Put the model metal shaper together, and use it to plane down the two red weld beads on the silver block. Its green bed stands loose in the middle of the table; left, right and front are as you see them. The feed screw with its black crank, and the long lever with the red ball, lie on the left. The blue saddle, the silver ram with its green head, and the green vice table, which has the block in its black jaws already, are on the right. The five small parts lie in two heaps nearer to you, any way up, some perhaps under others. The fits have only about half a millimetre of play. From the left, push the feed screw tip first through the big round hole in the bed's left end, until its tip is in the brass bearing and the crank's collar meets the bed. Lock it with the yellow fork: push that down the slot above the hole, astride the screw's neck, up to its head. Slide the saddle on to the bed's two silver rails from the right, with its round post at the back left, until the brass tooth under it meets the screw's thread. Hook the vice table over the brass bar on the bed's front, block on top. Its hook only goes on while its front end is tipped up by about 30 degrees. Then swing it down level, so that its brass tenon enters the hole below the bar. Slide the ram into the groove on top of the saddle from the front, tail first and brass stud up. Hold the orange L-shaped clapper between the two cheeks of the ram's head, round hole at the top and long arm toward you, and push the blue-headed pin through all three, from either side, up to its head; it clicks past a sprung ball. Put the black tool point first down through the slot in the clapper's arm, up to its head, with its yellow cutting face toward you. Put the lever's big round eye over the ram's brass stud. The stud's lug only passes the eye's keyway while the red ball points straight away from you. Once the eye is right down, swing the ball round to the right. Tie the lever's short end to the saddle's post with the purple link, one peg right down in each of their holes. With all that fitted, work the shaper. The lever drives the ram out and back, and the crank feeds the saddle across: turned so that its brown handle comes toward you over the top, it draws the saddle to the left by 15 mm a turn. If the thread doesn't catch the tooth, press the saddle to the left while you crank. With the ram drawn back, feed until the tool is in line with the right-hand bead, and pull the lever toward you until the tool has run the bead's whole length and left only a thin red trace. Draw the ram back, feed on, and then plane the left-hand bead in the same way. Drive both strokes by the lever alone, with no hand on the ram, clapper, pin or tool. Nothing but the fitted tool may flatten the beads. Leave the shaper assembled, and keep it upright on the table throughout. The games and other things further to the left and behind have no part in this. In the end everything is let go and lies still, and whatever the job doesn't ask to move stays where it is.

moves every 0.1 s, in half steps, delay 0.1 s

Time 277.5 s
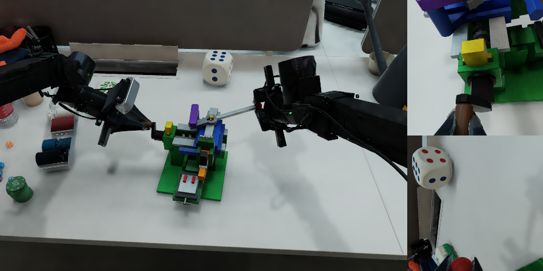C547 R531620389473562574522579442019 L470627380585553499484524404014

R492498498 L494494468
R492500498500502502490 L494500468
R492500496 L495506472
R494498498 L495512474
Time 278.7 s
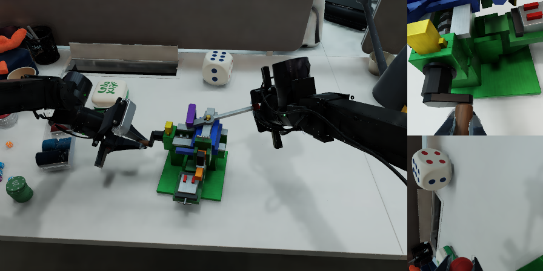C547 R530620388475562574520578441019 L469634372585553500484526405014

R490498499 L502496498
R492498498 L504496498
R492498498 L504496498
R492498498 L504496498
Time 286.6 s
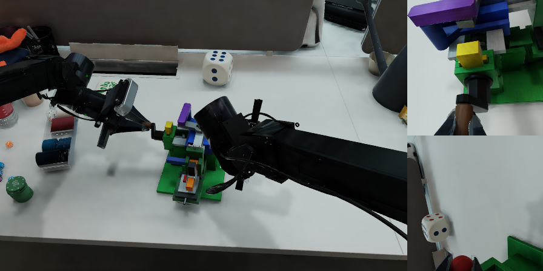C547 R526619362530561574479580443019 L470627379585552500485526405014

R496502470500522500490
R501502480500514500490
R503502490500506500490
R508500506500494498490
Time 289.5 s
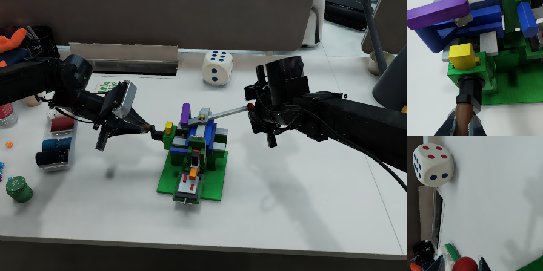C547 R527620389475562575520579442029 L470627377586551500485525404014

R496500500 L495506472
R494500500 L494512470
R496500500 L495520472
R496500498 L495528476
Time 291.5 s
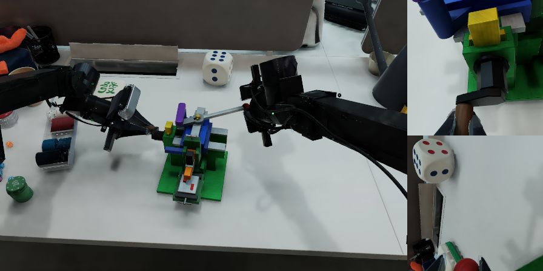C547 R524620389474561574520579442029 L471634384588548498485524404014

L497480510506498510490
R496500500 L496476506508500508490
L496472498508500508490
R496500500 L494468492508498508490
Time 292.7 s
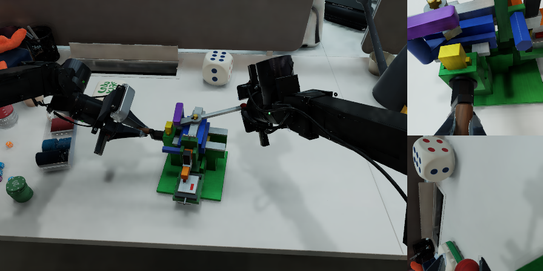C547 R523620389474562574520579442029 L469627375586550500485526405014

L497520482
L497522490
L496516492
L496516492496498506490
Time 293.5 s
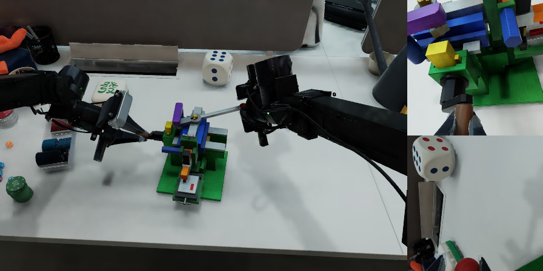C547 R522620389474562574520579442029 L469629373588548501485529405014

L496514494494498508490
L496514494496498508490
L496512496496500506490
L496510498
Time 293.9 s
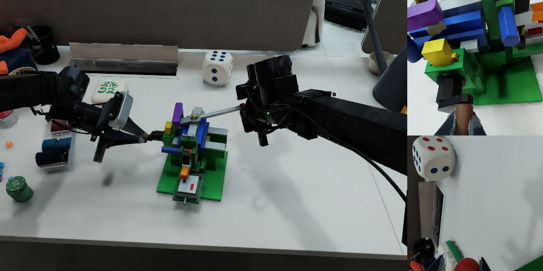C547 R522620389474562574520579442029 L469629373587549501485527405014

L496506500
L496506500
L498506500
L498504500
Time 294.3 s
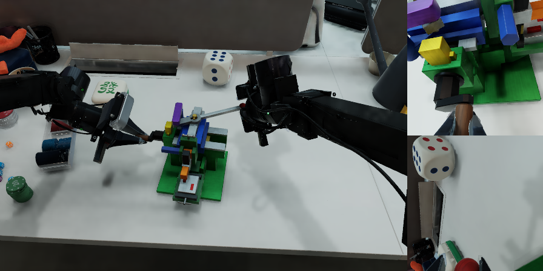C547 R522620389474562574520579442029 L469630372586551500485526405014

hold
hold
hold
R502500496500502500471
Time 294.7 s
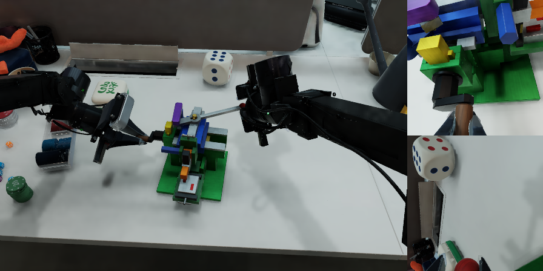C547 R522620389474562574520579442029 L469630372586551500485526405014

R504500492500506500471 L500500498
R504500492500504500483
R504500494502504498482
R503500486502508498482
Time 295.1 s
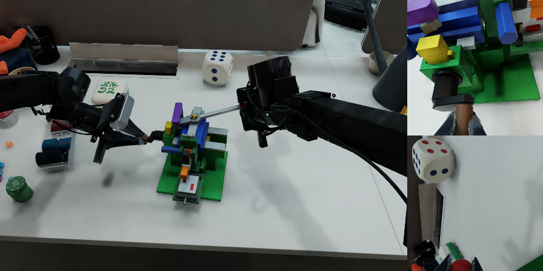C547 R522620389476561575518579441019 L469630372586551500485526405014

R507500478500516498490
R508500470500522498490
R510502463500526500490
R510502457500530500490
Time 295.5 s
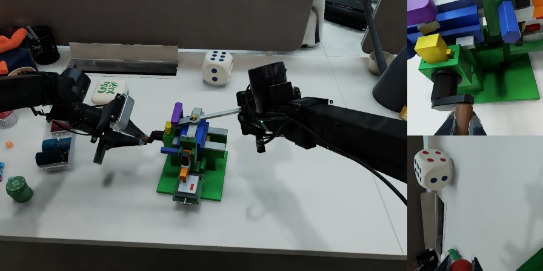C547 R523620385484561578512579440019 L469631372586551500485526405014

R508502454498534500490
R506502452498534500490
R506502452498532500490
R504502456498530500490
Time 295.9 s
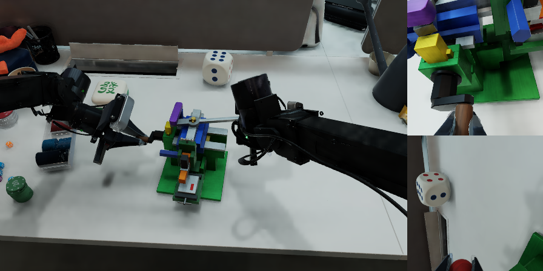C547 R524619377500561580501580439019 L469631372586551500485526405014

R502502460498526500490
R502502462498524500490
R500502464498522500490
R500502466498522500490
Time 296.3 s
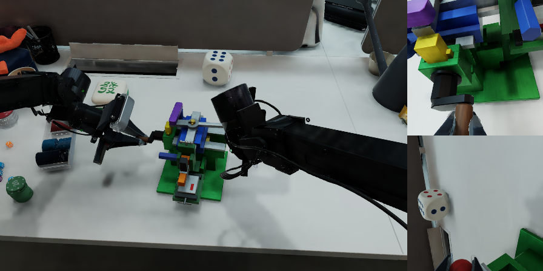C547 R524619372512561579492580440019 L469631372586551500485526405014

R498502466498522500490
R498502466500522500490
R496502466500524498490
R496502464498524498490
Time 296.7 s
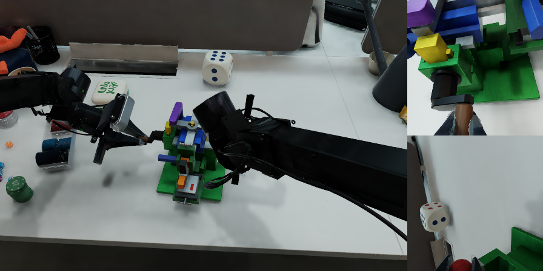C547 R523619365524561576483580442019 L469631372586551500484526405014

R496502462498526500490
R494502464500524500490
R494502468500522500490
R499502480500514500490
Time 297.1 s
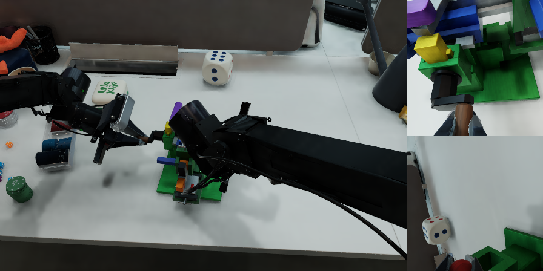C547 R521619360535560571475580445019 L469631372586551500484526405014

R501502490498506500490
R506502506500494498490
R511500517500486498490
R512500533498472498490
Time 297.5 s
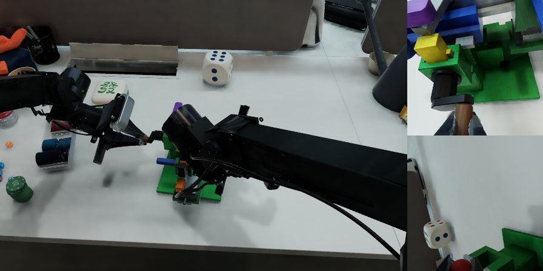C547 R521619359536560571473580446019 L469631372586551500484526405014

R514500547498462498490
R513500555500456496490
R509498556500456496490
R507496556502456496490
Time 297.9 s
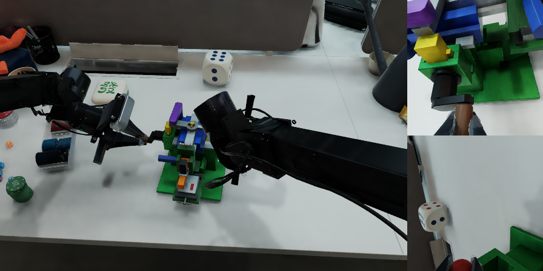C547 R523620368519561577485579441019 L469631372586551500484526405014

R505498556502456496490
R501498556502454496490
R497498556502454496490
R493498556502454496490
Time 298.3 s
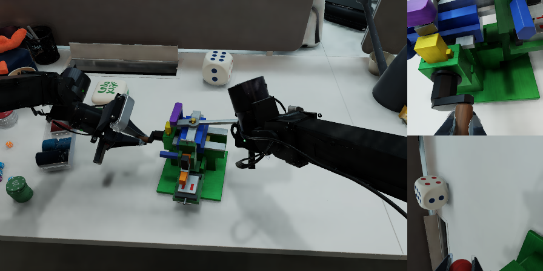C547 R524620377501561579499579439019 L469631372586551500484526405014

R491498557502454498490
R490498545502462498490
R492498534502468498490
R495498518502482498490
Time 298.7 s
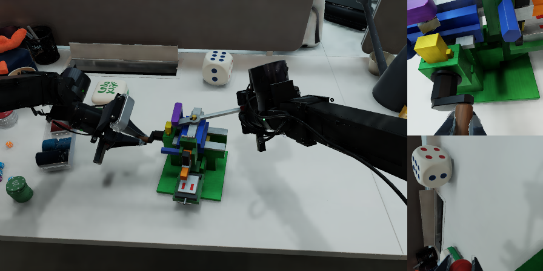C547 R523620387478561576516579441019 L469631372586551500484526405014

R498500506500492498490
hold
hold
hold
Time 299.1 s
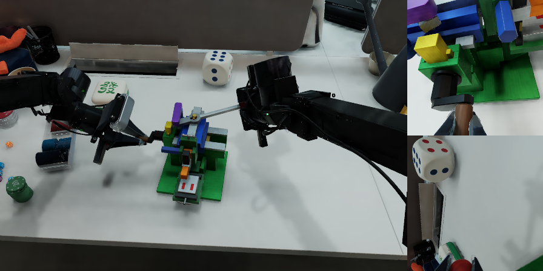C547 R522620389475561575519579441019 L469631372586551500484526405014

R500500500500496498518 L500500500500500500518
R500500500500496498518 L500500500500500500518
R500500498500498500515 L500500502502500500514
L501502510506500502500
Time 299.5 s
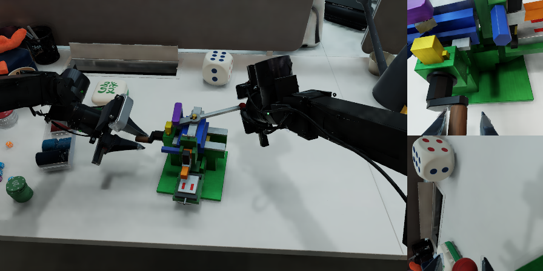C547 R523620389475562574520579442034 L469630371586551499485523404029

L501502510
L500502508
L498502506
L498504504
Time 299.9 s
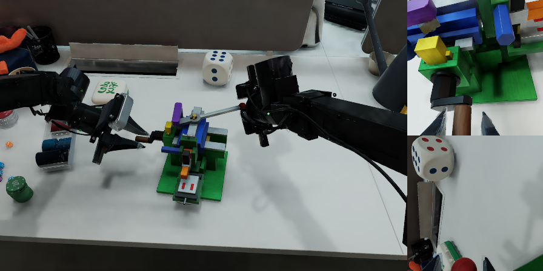C547 R522620389474562574520579442035 L469630372586551500485525404030

L500504502
R505484482 L478492501
R512470463 L456478500
R516456455500502502500 L442470497
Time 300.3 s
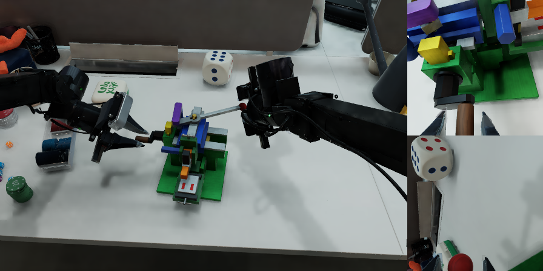C547 R523619387474562574520579442035 L467629372586552500484527405030

R518458453 L442468493
R510480467 L468480492
R505498486 L490492491
R502506496 L504500492
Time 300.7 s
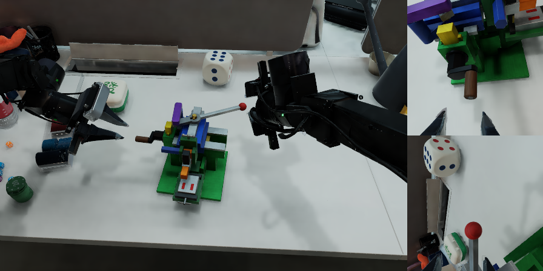C547 R525612381474560575519580443035 L457624373585553501485527405030

R504506498 L504500494
R502504498 L504500496
R502504498 L504500496
L504500496
hold
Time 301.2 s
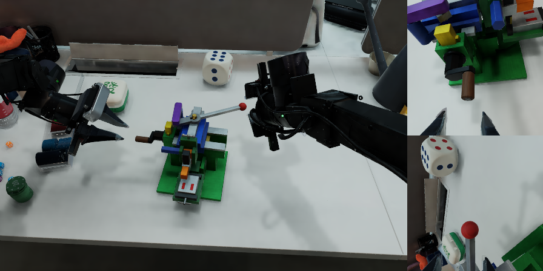C547 R525612380474561575519579442035 L458624372585552500484526405030

hold
hold
hold
hold
